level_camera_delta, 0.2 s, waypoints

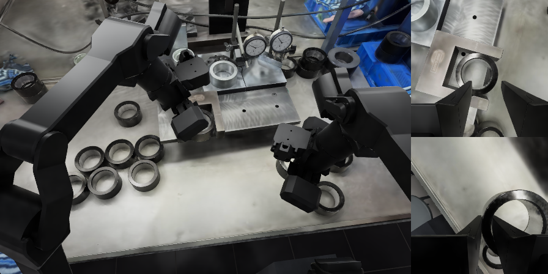R 175 503 229, -22 97 7, 43 3 90, 9. L -36 457 355, 40 90 16, 40 -2 -91, 35. Camera 632, -1 84 54, 100 1 0

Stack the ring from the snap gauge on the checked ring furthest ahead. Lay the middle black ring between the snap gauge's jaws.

R500500500500500500491 L501504498499507503499
